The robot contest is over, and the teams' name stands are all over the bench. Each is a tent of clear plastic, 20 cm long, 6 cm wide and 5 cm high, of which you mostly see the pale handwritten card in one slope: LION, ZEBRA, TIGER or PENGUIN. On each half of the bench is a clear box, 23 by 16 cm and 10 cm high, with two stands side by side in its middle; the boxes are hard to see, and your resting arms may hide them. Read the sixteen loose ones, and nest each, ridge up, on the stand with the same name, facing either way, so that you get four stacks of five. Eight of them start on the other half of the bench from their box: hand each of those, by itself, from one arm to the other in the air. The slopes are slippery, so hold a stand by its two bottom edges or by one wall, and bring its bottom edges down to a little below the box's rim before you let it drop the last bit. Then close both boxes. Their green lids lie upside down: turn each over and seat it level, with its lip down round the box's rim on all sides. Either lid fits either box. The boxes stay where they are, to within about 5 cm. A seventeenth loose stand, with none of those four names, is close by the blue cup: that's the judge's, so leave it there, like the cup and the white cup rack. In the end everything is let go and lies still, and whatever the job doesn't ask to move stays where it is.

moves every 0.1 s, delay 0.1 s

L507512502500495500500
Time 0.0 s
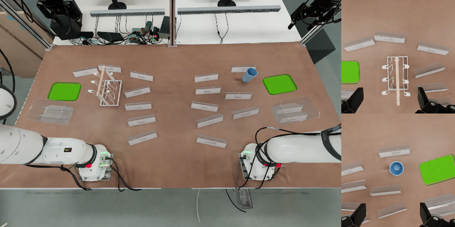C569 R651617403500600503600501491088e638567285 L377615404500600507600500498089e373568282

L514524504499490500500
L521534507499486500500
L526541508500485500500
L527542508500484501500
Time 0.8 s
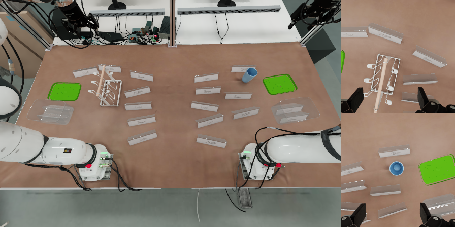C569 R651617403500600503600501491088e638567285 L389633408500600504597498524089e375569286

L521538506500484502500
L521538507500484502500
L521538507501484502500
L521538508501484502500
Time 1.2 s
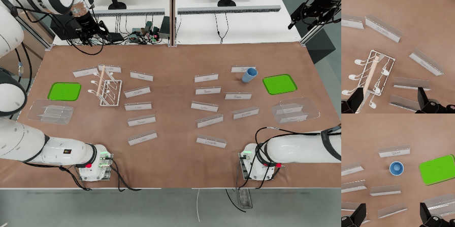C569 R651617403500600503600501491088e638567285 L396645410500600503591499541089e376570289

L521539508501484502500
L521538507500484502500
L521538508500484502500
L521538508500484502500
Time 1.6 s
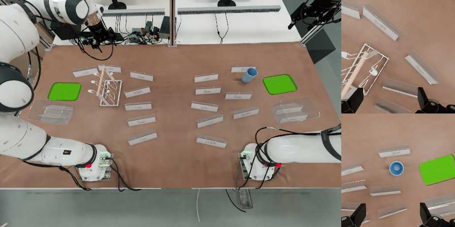C569 R651617403500600503600501491088e638567285 L403657412500600502583499556089e378572294

L521538509501484502500
L522538508501484502500
L522538508501484502500
L522538508501484502500
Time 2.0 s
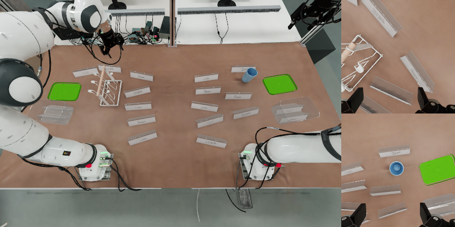C569 R651617403500600503600501491088e638567285 L410669414500600501572499569089e380575300

L522538508501484502500
L521538509500484502500
L521537509500484502500
L521537511501484501500
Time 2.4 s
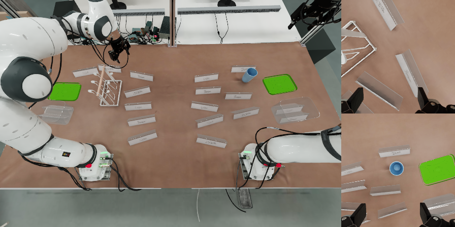C569 R651617403500600503600501491088e638567285 L417681415500600500559500580089e383579305

L522536514501484501500
L522536515501484501500
L523536515501484501500
L516524513501489502500
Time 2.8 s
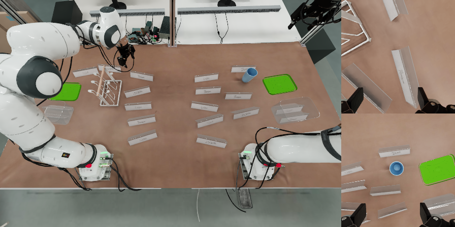C569 R651617403500600503600501491088e638567285 L424693417501600499545501589089e386584311

L515522513501489502500
L513519512502490501500
L513518512502490501500
L510514510502493501500
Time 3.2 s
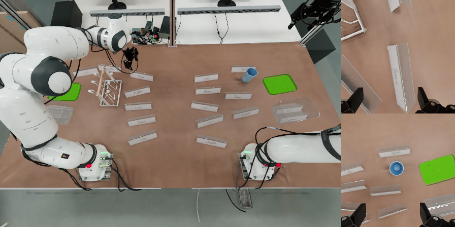C569 R651617403500600503600501491088e638567285 L429701419500600499534501594089e389588316

L509512509501494501500
L508510509501494501500
L508509509501494501500
L508509509501495501500
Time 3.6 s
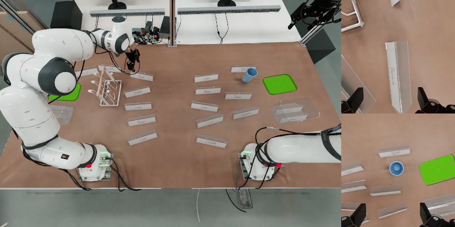C569 R651617403500600503600501491088e638567285 L431705420500600499529501596089e391591318

L508508508501495501500
L507508508501496500500
L507508508502496500500
L507507507502496500500
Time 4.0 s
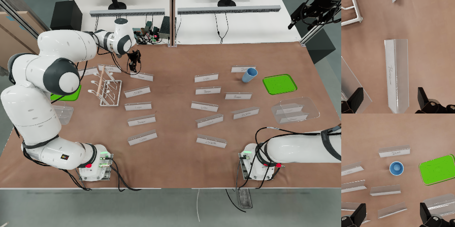C569 R651617403500600503600501491088e638567285 L433708421500600498525501597089e392593319

L505504506501497500500
L504502505
L503500505
L503499505
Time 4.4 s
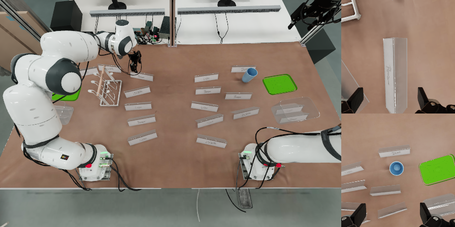C569 R651617403500600503600501491088e638567285 L433710421500600499523501597089e392594320

L503499504
L503499504
L503499503
L503500502
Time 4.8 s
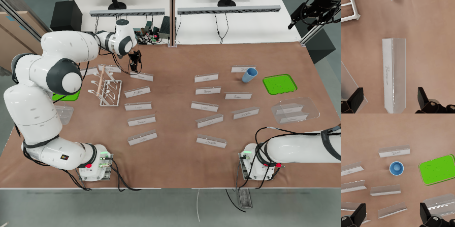C569 R651617403500600503600501491088e638567285 L434710422500600500522500597089e393594320

hold
hold
hold
hold
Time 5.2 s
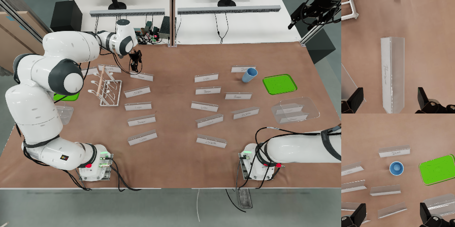C569 R651617403500600503600501491088e638567285 L434710423500600500522500598089e393595320

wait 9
L498511499
L496523499
L494534499
L493542500
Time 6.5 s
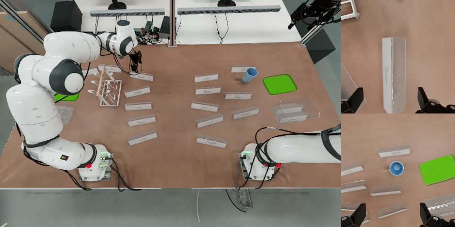C569 R651617403500600503600501491088e638567285 L434712422500600499521501598089e394596321

L494544502
L494540502
L495531502
L496524502
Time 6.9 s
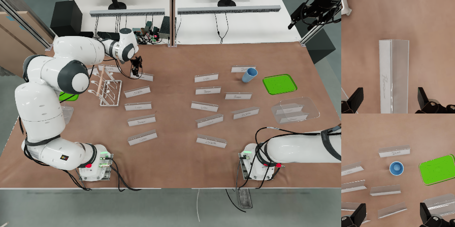C569 R651617403500600503600501491088e638567285 L432724422499600498521502598089e394600324

L496519502
L497516502
L497515502
L498513502
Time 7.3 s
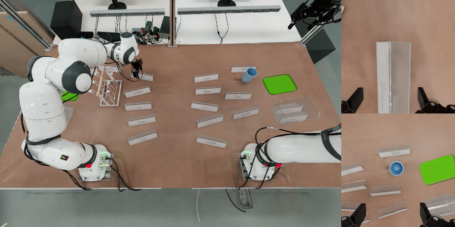C569 R651617403500600503600501491088e638567285 L431730422499600498521502598089e395603326

L498512502
L499512502
L499512502
L499511503
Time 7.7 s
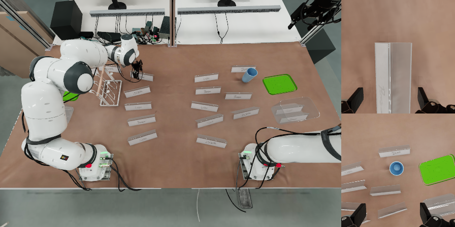C569 R651617403500600503600501491088e638567285 L431733422499600498521502598089e395604327

L499509503
L499506503
L499504503
L500503503
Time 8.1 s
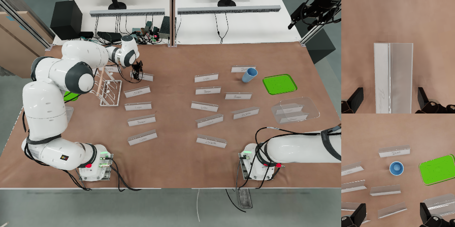C569 R651617403500600503600501491088e638567285 L431734421499600498521502598089e395605327

L500503503
L500503503
L499503502
L499503500
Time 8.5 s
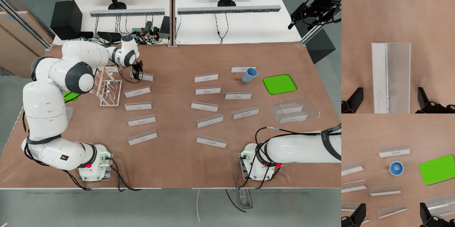C569 R651617403500600503600501491088e638567285 L431735422499600499521501598089e395605328

L499502499
L500500498
L501499497
L501499498
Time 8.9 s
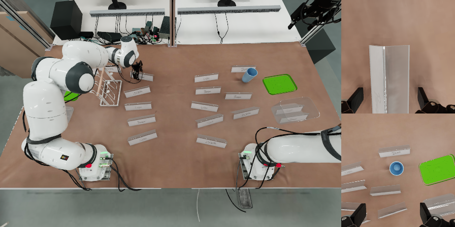C569 R651617403500600503600501491088e638567285 L430736423500600500522500598089e395606328

L501498498
L501498498
L501498498
L500498498
L500498499
L499498499
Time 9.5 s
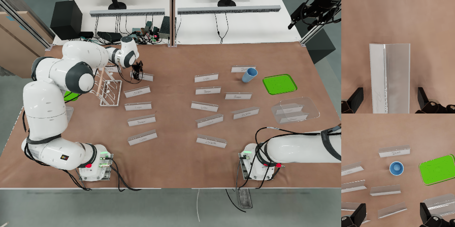C569 R651617403500600503600501491088e638567285 L431736423500600500522500598089e395606328

L499498499
L499498499
hold
hold
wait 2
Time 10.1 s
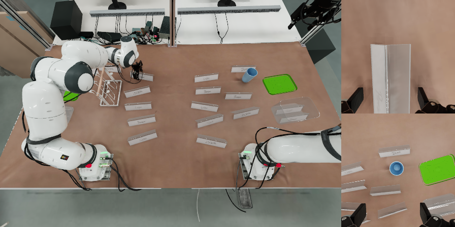C569 R651617403500600503600501491088e638567285 L431735422500600500522500598089e395605328

hold
L500502500
L500503500
L500504501
L501505501
L501505502
L501506502
L501506502
L501507502
L501508503
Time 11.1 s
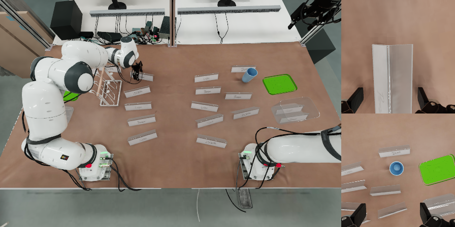C569 R651617403500600503600501491088e638567285 L430736422500600499522501598089e395605328

L501508503
L501508504
L501509504
L502510504
L502510504
L502510504
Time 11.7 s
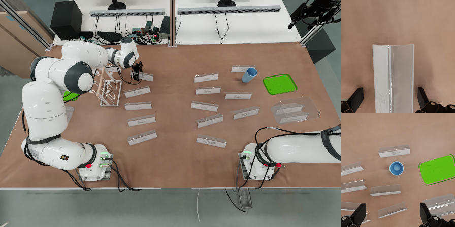C569 R651617403500600503600501491088e638567285 L430737421500600499522501598089e395605328

L500500500
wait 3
L500497500
L500493500
L500493500
L500495500
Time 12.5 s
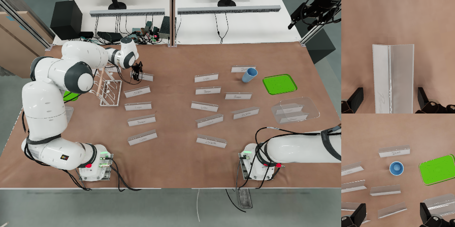C569 R651617403500600503600501491088e638567285 L430736421500600500522500598089e395605328

L500497499
hold
hold
hold
R486505501499504500500 L500500499499500500460
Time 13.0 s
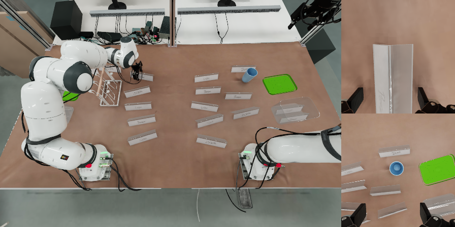C569 R651617403500600503600501491088e638567285 L430735421500600500522500598089e395604327

R472511502498509500500 L500500499499500500460
R459516503497513500500 L500500499499500500460
R451518504497514501500 L500500499499500500460
R451519504497515501500 L499503499499500501460
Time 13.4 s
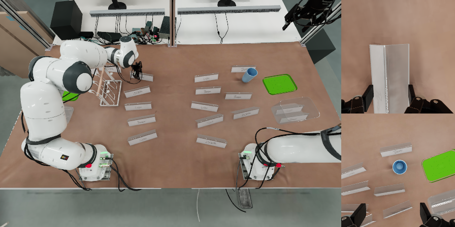C569 R643620403500600501599500483088e637567286 L431734421501600500522500598061e394604327

R453519503497515501500 L500503500499500500460
R453518503498516501500 L500493501500500500460
R453518503498516502500 L500484502
R451518502498516502500 L500471502
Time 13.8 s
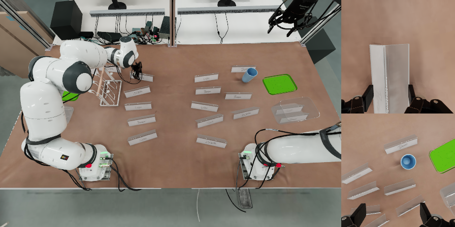C569 R630626403500600497595499469088e635568288 L430734421500600499521501598061e394603327

R451518501498516503500 L500458502
R451518500498516503500 L500450502
R451518500498516503500 L500446501
R450518499498517503500 L501447499500498500490
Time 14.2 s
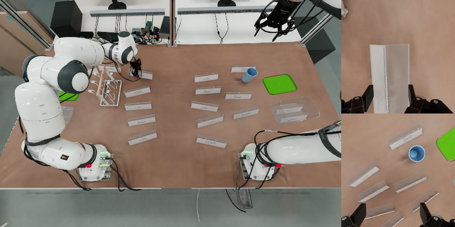C569 R616631403499600495589499455088e633568290 L430725421501600499521501598061e394600324

R450518498498517504500 L502450498500496500490
R450518497498517504500 L506453495501495501490
R451517496497516504500 L510455492501493501490
R451517496497516504500 L516458487501492501490
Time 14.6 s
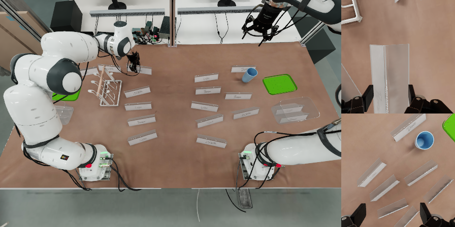C569 R602636402496600493581499442088e631569291 L431711421501600499520501598061e392593319

R450517496498516504500 L520461483501491501490
R450518495498517504500 L524467478501491501490
R450518493498517504500 L526471475501491501490
R451517492498517504500 L528477473501491501490
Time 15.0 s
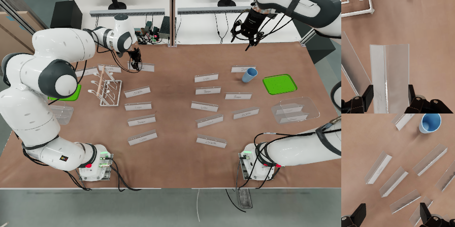C569 R588642401492599491571499430088e628570293 L438700417501600499514501599061e393589314

R451517491498516504500 L529481471501491501490
R451517491498516504500 L529484471501491501490
R451517490498516504500 L529486471501491501490
R451517489498517504500 L529486471501492501490
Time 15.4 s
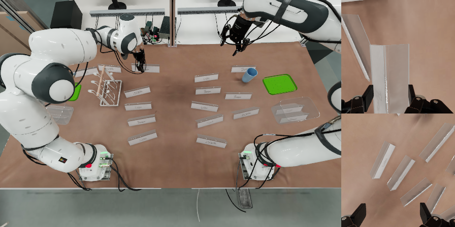C569 R574647398488599491560500420088e626570293 L448695408501600499507501600061e395585309

R451517489498517504500 L529486471501493501490
R452517488498517505500 L530486472501494501490
R452517487498517505500 L529485472501495501490
R453516486498516505500 L529485473501496502490
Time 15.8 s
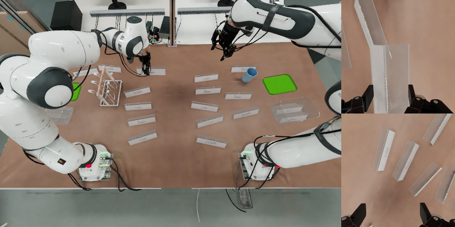C569 R560652395484598492547500412088e624571294 L458693400501600498503502600061e398583305

R453516485498516505500 L529485473502497502490
R452516485498516505500 L529485473502497502490
R452516484499517505500 L529485474502497502490
R453516484499517504500 L528486475502498502490
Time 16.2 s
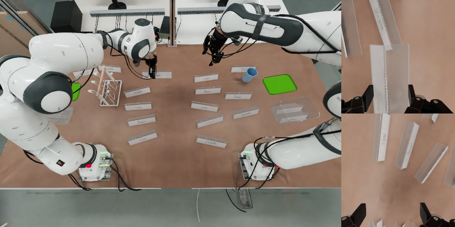C569 R547657391479598493533500406088e621571293 L469690391501600498502502600061e400582302

R453516483499517504500 L528486476503498502490
R454516482498516505500 L529487480503498502490
R454517482498516505500 L530487483503497502490
R456521483499517505500 L529488489503497502490
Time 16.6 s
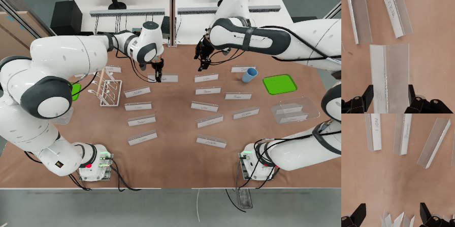C569 R533662386476597496518501402088e619571293 L479688382502600497502503600061e402581299

R458524484499517505500 L528489495503497502490
R462530486499513504500 L525491502503498503490
R467533489499509504500 L523494507503498503490
R476525494499506503500 L517497511503498503490
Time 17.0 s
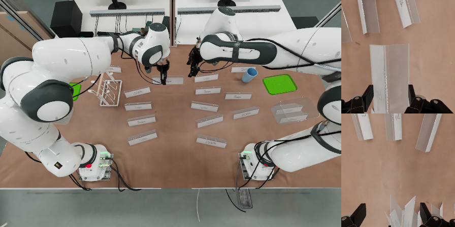C569 R522670381472596500504501400088e616572293 L487685377502600497502503600061e404581298

R482524497499504502500 L514500513504497503490
R486522499499503502500 L510500514504497503490
R487520499499502502500 L509499513504498503490
R487519498 L508498513504498503490
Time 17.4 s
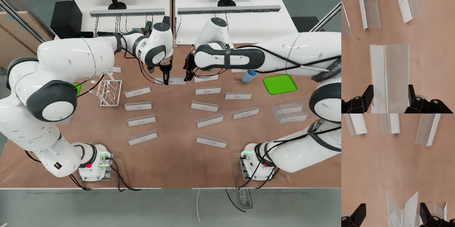C569 R517678381472596500502501400088e613575296 L491685377502600496502504600061e406582299

R489512497 L506498512504498503490
R490510497 L505498512504498503490
R491508498 L504498512504498503490
R491508498 L503498512504498503490
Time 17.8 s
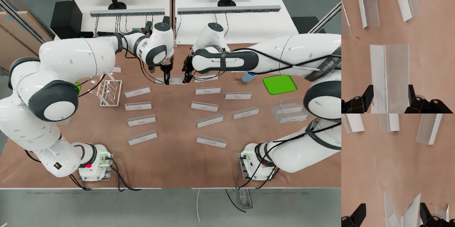C569 R516683380471596500502500400088e611576298 L492685377503600496502504600061e407583299

R491508498 L503498512504498503490
R491509498 L503499510503498503490
R491509498 L503500507502499502490
R492507498 L502501504
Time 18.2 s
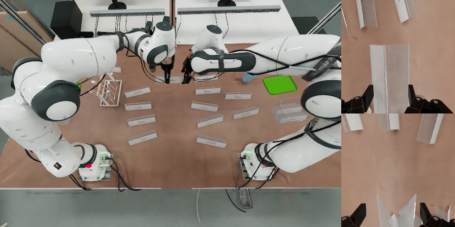C569 R515685381471596500502500400088e610577299 L492684379500600499500501600061e408584300

R493504498 L500501502
R493502498
R494500498 L498499500
R494499498 L498498499
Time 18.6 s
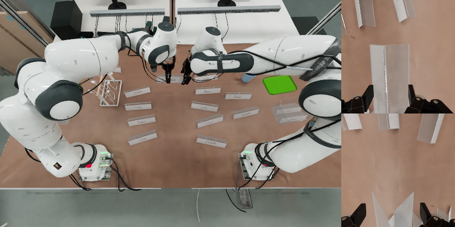C569 R514687381471596500502500400088e610577300 L493685380500600500500500600061e408585301

R495499498 L498498499
R496500498 L498499499
R498500499 L498499499
L498499499
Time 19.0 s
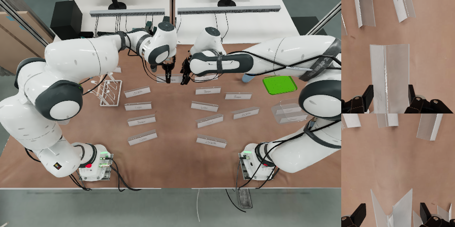C569 R513686380470595500501500400088e610578300 L493685380500600500500500600061e408585301

L498499499
L498499499
L498499499
L498499499
L499499499
L499499498
L499499498
hold
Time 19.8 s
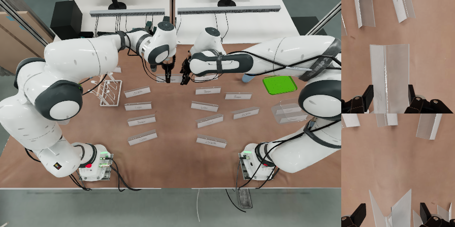C569 R513686380470595500500500400088e610578300 L493685380500600500500500600061e408585301

hold
L499501499
L499501499
hold
hold
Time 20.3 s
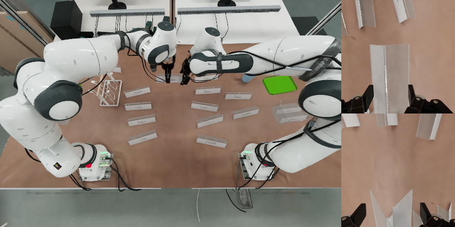C569 R513686380470595500500500400088e610578300 L492685380499600500500500600061e408585300

hold
hold
R501500500500500500460
R501500500500500500460
R501500500500500500460
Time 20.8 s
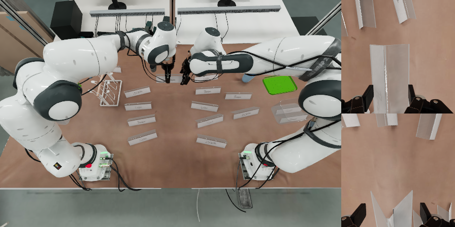C569 R513686380470595500500500400081e610578300 L492684380499600500500500600061e408584300

R500500500500500500460
R500500500500500500460
R500500500500500500460
R500500500500500500460
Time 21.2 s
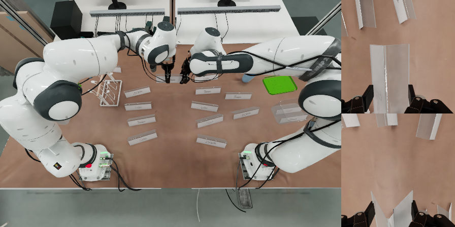C569 R513687380470595500500500400061e610578300 L492684380499600500500500600061e408584300

hold
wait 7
L501500500500500499529
L501500500500500499529
L501500500500500499529
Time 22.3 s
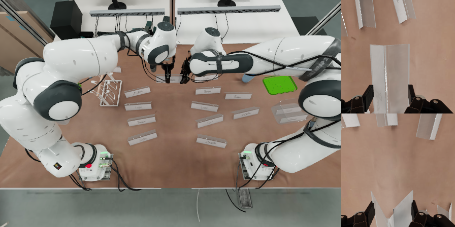C569 R513687380470595500500500400061e610578300 L492685380500600500500500600064e408584300

L500500500500500500523
L499501498499500500509
L498501498
L499501498
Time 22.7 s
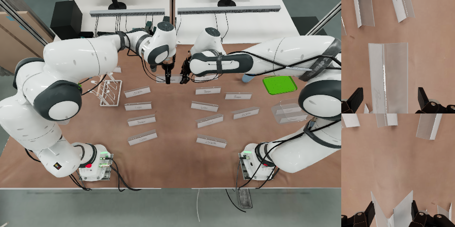C569 R513687380470595500500500400061e610578300 L493685380500600500500500600089e408584300

hold
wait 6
L492490499
L484480499
R515499500 L475474495
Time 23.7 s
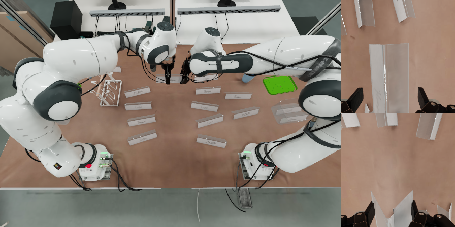C569 R513687380470595500500500400061e610578300 L492684380500600500500500600089e407584300

R530499500 L468472491
R543499499 L466474488500499501500
R553498498 L466487480500497501500
R557496496 L468499474500495500500
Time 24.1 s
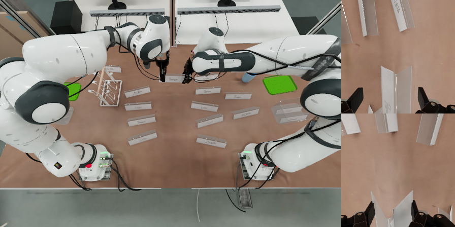C569 R518688381470595499499499400061e612577300 L484676379500600500500500600089e402579295

R556494494 L470508471499494500500
R556494493502497499490 L473516470500493499500
R555495493502497499490 L475519471501493499500
R553496494502497499490 L477520472502493499500
